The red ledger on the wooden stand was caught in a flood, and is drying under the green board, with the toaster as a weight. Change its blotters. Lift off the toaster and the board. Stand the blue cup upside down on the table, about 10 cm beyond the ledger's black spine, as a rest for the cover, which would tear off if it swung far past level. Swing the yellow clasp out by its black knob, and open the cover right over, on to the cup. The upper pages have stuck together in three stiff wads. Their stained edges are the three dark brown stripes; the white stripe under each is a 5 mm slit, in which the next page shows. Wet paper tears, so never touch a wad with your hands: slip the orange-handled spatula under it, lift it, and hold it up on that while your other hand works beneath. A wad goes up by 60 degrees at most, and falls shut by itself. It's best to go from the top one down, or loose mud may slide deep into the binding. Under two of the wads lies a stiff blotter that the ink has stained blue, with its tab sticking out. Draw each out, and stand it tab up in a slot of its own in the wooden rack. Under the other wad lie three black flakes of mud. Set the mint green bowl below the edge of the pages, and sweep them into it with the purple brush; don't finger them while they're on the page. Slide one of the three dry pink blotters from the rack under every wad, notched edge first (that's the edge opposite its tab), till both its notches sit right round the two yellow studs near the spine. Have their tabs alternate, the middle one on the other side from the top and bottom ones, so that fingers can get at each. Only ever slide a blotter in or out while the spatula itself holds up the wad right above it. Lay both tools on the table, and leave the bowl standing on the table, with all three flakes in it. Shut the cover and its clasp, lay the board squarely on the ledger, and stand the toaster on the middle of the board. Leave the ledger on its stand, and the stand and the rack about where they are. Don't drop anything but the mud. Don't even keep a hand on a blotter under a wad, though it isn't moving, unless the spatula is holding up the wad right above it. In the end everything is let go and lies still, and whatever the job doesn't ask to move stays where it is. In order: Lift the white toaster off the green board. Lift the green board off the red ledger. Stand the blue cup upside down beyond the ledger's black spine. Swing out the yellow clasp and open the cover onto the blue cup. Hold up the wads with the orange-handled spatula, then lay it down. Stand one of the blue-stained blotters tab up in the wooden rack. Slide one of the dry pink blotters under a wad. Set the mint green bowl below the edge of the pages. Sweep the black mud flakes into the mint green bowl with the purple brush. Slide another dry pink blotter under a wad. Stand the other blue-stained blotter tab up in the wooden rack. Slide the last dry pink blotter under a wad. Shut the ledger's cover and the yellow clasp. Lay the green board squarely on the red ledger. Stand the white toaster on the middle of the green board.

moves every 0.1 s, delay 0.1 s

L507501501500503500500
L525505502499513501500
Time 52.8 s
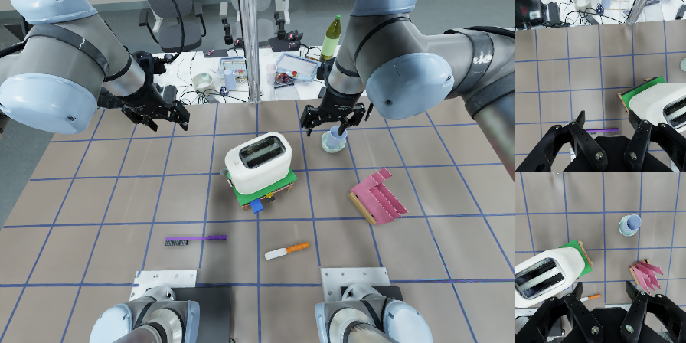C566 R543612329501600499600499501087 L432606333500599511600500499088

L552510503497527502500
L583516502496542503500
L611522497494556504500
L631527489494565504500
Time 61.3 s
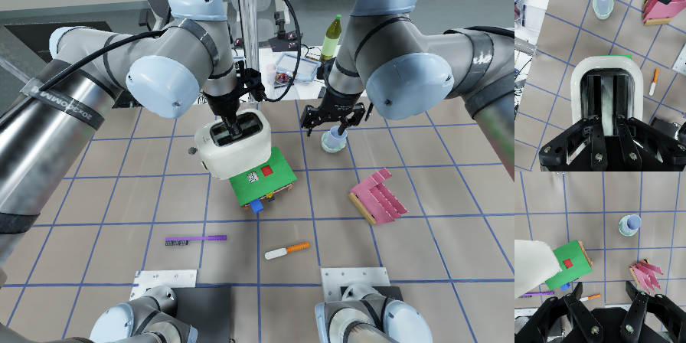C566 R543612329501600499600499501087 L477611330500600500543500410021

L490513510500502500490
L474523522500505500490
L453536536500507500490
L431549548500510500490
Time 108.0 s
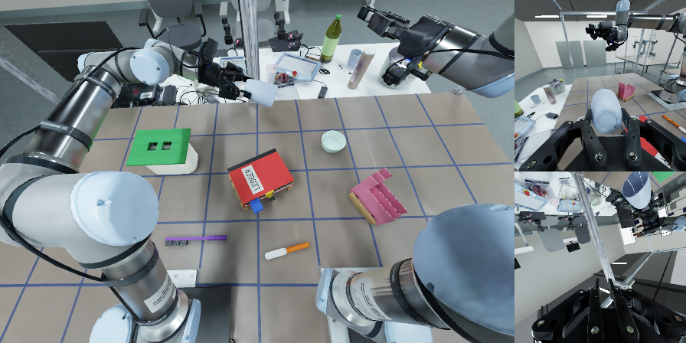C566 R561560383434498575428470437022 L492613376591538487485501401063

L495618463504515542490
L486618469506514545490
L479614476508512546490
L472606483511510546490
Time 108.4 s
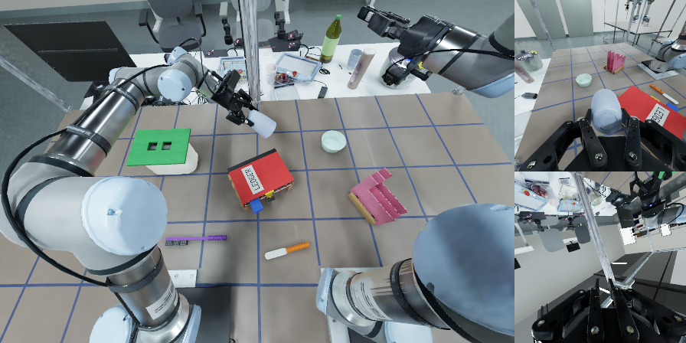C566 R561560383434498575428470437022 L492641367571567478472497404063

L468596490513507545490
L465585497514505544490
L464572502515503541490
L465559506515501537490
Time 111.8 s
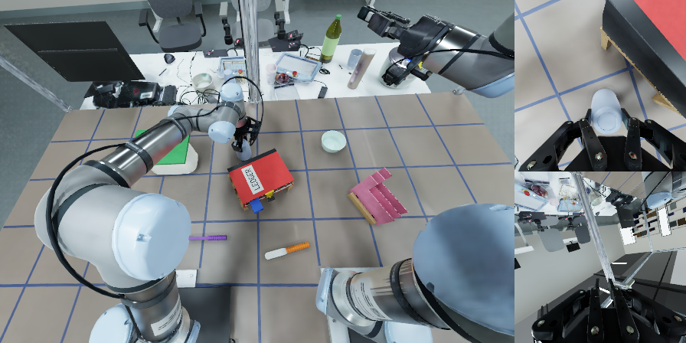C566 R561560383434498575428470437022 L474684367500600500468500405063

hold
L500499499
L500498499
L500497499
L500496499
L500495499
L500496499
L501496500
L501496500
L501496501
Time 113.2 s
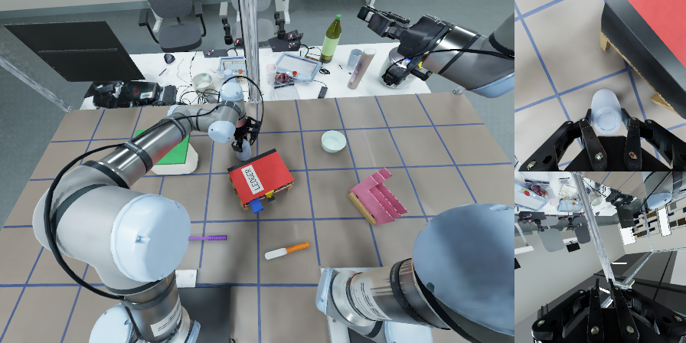C566 R561560383434498575428470437022 L474683367500600499468499405065

L500500501500500500521
hold
hold
hold
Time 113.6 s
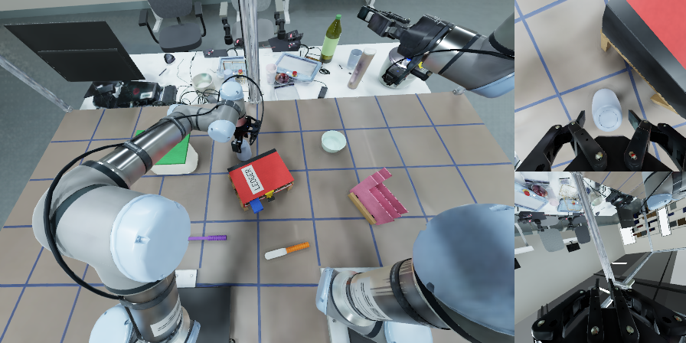C566 R561560383434498575428470437022 L474682367500600499468499405087

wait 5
L500477498500500500460
L501452497500500500460
L505432486501501500460
L509418475
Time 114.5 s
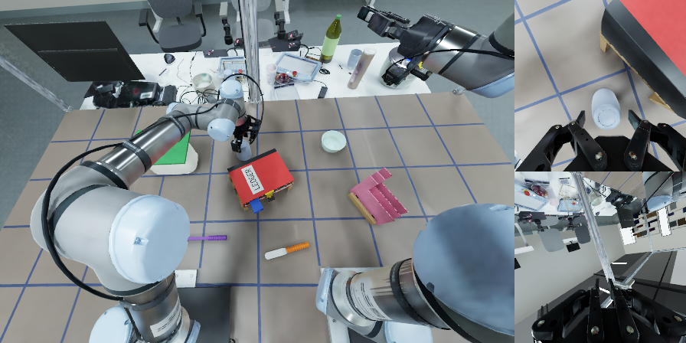C566 R561560383434498575428470437022 L474679367500600499468499405080

L509434476501501500474
L511439462502505501490
L512443450503508503500
L513443437504511504500
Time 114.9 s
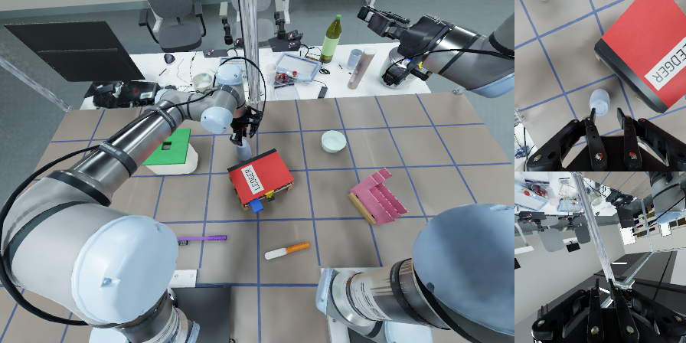C566 R561560383434498575428470437022 L476662361500600500466500406047

L514442428504513505500
L511455442503511504500
L511454440503511504500
L511453437504512504500
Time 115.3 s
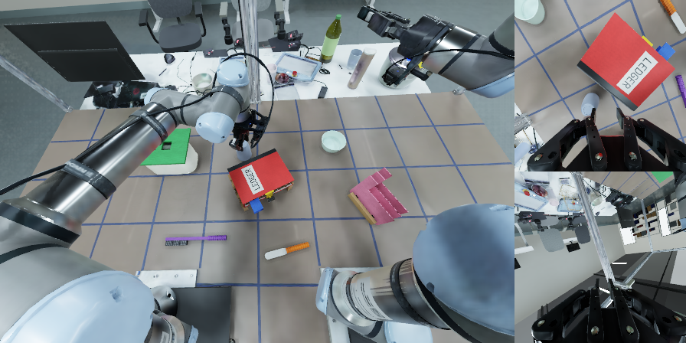C566 R561560383434498575428470437022 L479650346496600503458501409046

L509462450503509503500
L506472463502507502500
L504483478501504501500
L502491488
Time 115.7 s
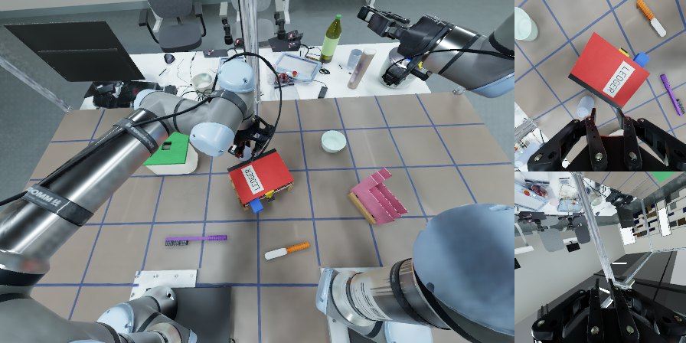C566 R561560383434498575428470437022 L481641334494600506451502413046

L501495494
L500497496
L500498498
hold
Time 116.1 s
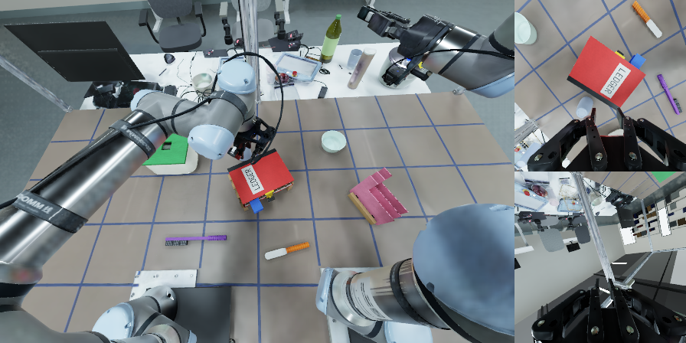C566 R561560383434498575428470437022 L482639332494600506450502414046

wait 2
L508508495501504501500
L527528478504514505500
L550552453508527509500
L569575425512539513500
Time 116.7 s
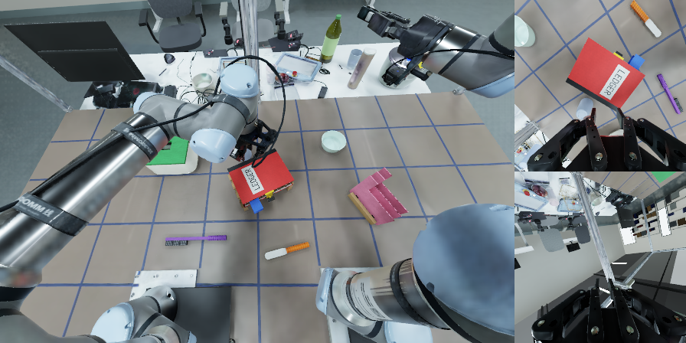C566 R561560383434498575428470437022 L484641330493599507446502416046

L559565434510534511500
L559570418512538513500
L551565415512537513500
L541556422510533511500
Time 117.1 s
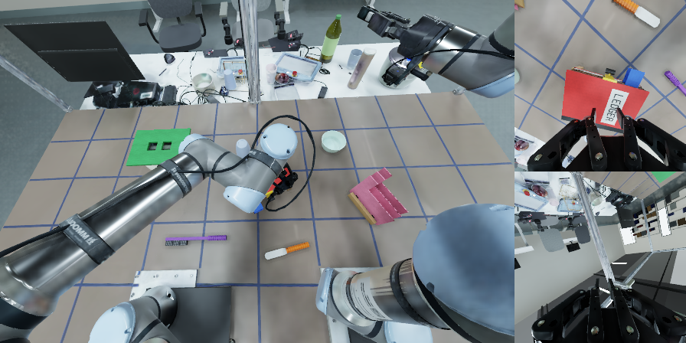C566 R561560383434498575428470437022 L499657313487597520423503436046

L528540442508524508500
L516525463505515505500
L508514480503508503500
L504508491501504501500
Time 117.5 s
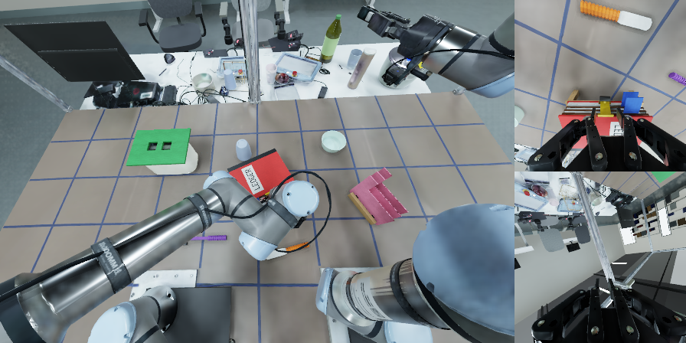C566 R561560383434498575428470437022 L507667298485594530411500455046

L502505496
L501503499
L500502500
hold
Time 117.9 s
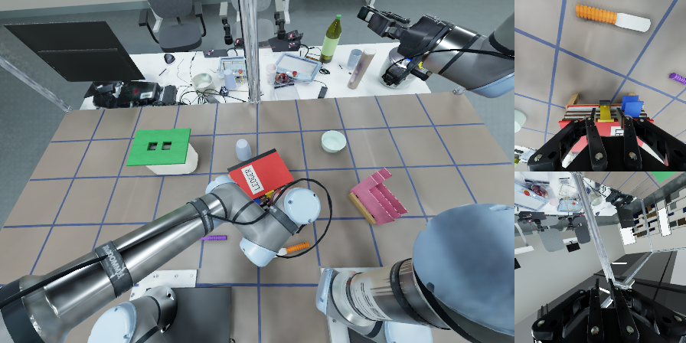C566 R561560383434498575428470437022 L508669296485594531410500457046

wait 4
L499505502498500499500
L499511503497500499500
L498516504495500498500
L498520505494500497500
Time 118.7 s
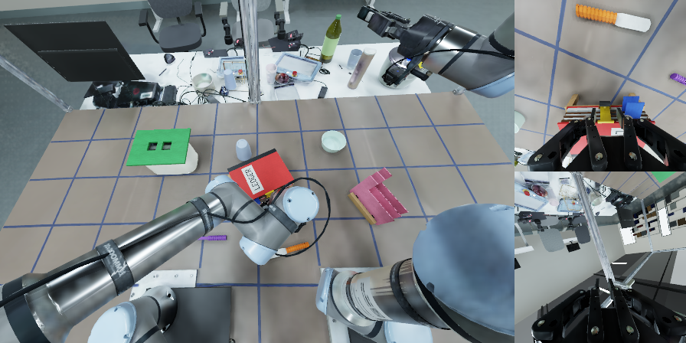C566 R561560383434498575428470437022 L507670296486595529410500457046

L497522506493500497500
L497523506493500497500
L497524506494500497500
L497524505496500498500
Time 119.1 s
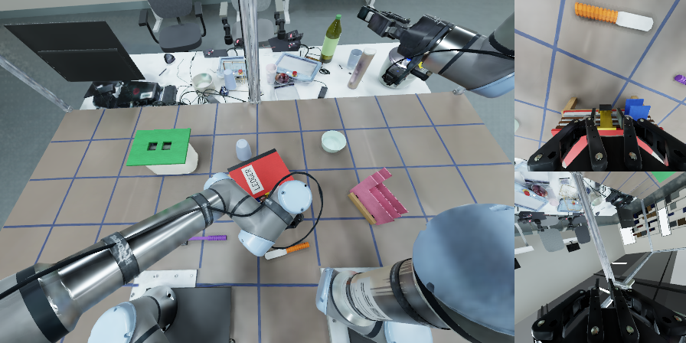C566 R561560383434498575428470437022 L507675298488596524410500457046

L498519504
L498516503
L499513503
L499510502
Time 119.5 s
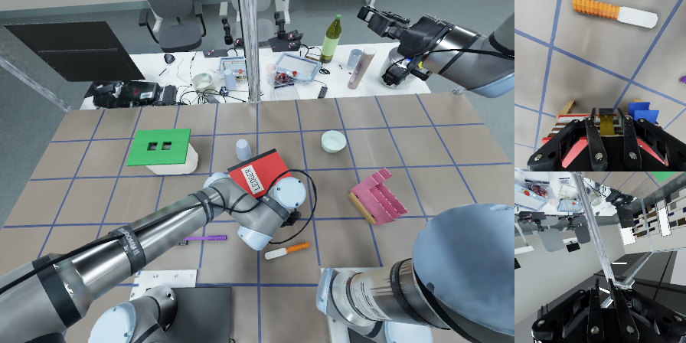C566 R561560383434498575428470437022 L506680299490597522410500457046

L499508501
L500505501
L500504500
L500502500500500500460
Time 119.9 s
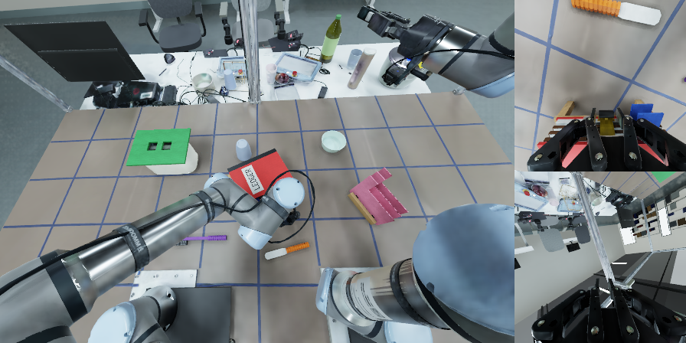C566 R561560383434498575428470437022 L506682299490597522410500457046

L500501500500500500460
L500501500500500500460
hold
L500500500500500500469
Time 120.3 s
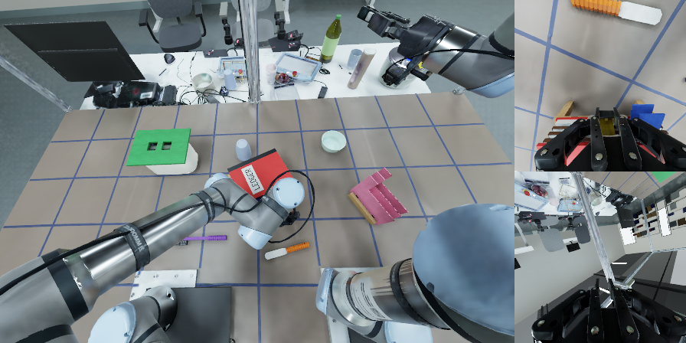C566 R561560383434498575428470437022 L506682299490597521410500457031

L500500500500500500470
L500500500500500500470
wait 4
L503496493
L507491486
L509483482
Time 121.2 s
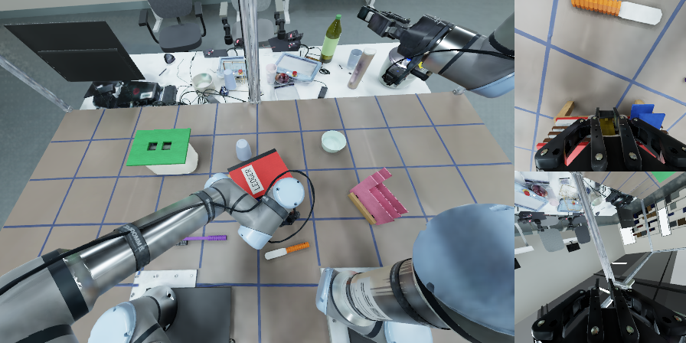C566 R561560383434498575428470437022 L506682299490597522410500457031

L510475479
L508460484
L505448489
L502438496
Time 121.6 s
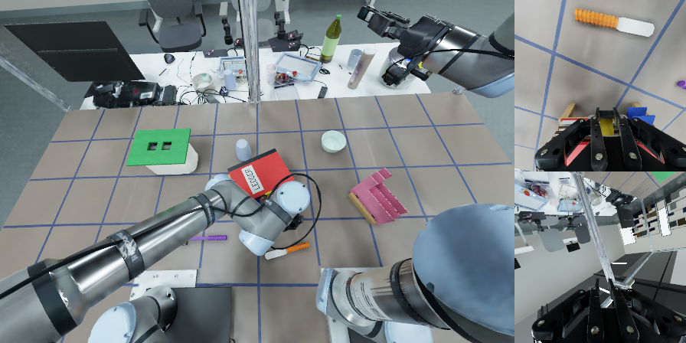C566 R561560383434498575428470437022 L508677295490597521410500457031

L499433502
L496430509
L493430515
L490430521
